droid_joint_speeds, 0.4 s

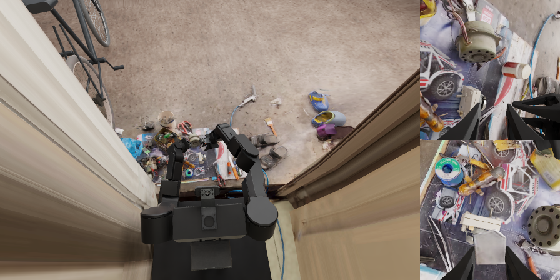R joints -65 3 68 -29 15 73 -21, 533 1 141, -15 56 -81, 93 36 7, 29. L joints 26 -1 -10 85 41 35 -68, 542 105 181, 52 -46 -71, 27 -71 65, 27. Camera -134 7 1438, 49 -3 -87, -5 -100 0

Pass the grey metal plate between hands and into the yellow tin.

[-0.10, -0.13, 0.23, 0.21, 0.17, -0.09, -0.54, 0.82, -0.06, 0.01, 0.03, 0.06, 0.16, -0.08, -0.02, 0.72]
